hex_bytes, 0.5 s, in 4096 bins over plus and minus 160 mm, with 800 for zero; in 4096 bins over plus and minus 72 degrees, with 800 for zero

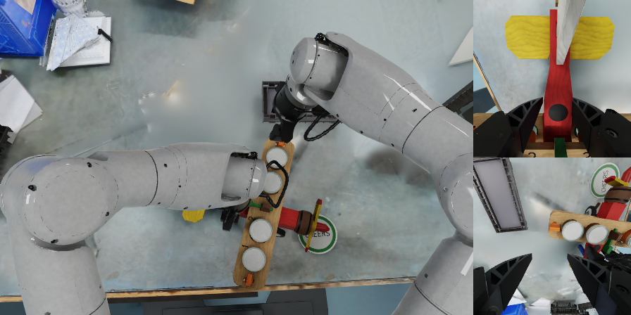R 80 789 374, -24 97 4, -13 1 -99, 63. L -4 928 212, -1 100 0, 23 0 97, 50. Camera 1026, 0 94 34, 100 0 0

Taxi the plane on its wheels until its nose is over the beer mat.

80080080080080080049C7FC80671E8028008026C2
